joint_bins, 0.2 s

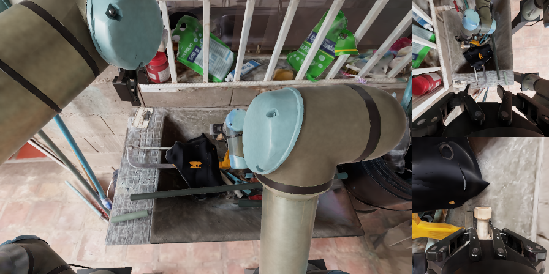R joints 95 -53 120 -181 -92 -265, 594 -128 -59, 40 0 -92, 92 0 40, 31. L joints 54 -94 87 -82 -89 241, 450 146 377, 0 1 -100, -99 11 1, 71. Camera 80 -1 757, 53 -3 -85, -3 -100 1

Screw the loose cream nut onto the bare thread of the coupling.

128 128 128 128 128 128 1 128 128 128 128 128 128 204
